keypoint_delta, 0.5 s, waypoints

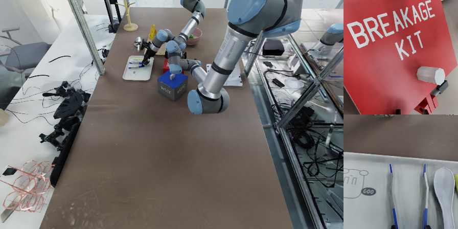R -245 973 1230, -58 82 -3, -5 0 100, 42. L 89 907 1140, 30 82 49, 44 -58 69, 29. Camera 1005, 0 81 58, 100 0 0

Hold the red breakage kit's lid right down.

R499502500502500495502500504 L499500500504497503500503497
